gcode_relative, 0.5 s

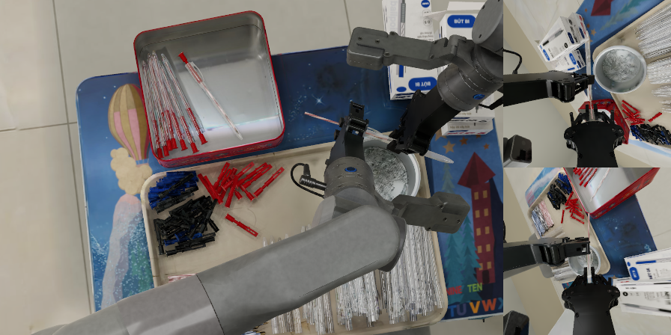R 340 -163 116, -23 39 -89, 87 -33 -37, 9. L 357 -92 133, 56 -12 -82, -72 40 -56, 11. Camera 158 52 1198, 15 -2 -99, -11 -99 0

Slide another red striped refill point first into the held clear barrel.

T1 G91 G1 X0.0 Y0.0 Z0.0 A0.0 B0.0 C0.0 S0.0
T2 G91 G1 X28.3 Y74.4 Z-7.2 A0.0 B-0.1 C0.1 S10.8
